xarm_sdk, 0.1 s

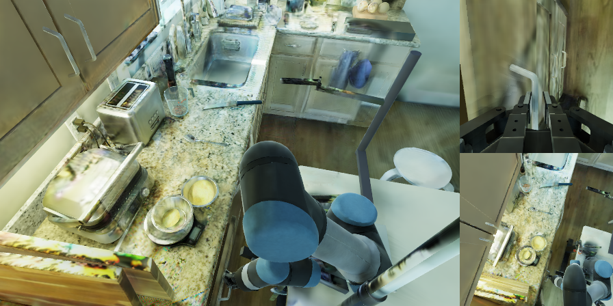R 314 201 -105, 38 0 -92, -92 0 -38, 14. Camera 267 448 873, 15 -64 -75, -97 -23 0
arm.set_servo_cartesian([313.7, 201.0, -104.5, -157.4, -0.1, -89.9])
arm.set_gripper_position(141)

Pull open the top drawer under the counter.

arm.set_servo_cartesian([257.4, 201.7, -104.0, -164.4, -0.2, -89.9])
